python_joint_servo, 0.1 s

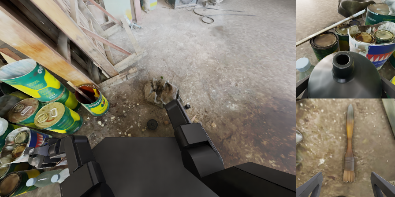R joints -14 -7 10 -62 -49 -74 27, 472 -163 91, 6 -15 -99, -93 -36 0, 69. L joints -6 3 38 86 24 63 4, 221 548 221, -23 91 -34, 97 24 0, 82. Torso joints 315. Base. Camera 217 26 785, 50 0 -86, 0 -100 0
right.servo_j([-0.250, -0.114, 0.166, -1.083, -0.849, -1.294, 0.476])
right.gripper.move(0.069)
left.servo_j([-0.108, 0.048, 0.671, 1.495, 0.415, 1.100, 0.078])
left.gripper.move(0.082)
torso.move(0.315)
base.move(0.000, 0.000, 0.000)

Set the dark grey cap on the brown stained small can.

right.servo_j([-0.250, -0.115, 0.166, -1.083, -0.851, -1.291, 0.475])
right.gripper.move(0.070)
left.servo_j([-0.108, 0.048, 0.671, 1.495, 0.415, 1.095, 0.087])
left.gripper.move(0.041)
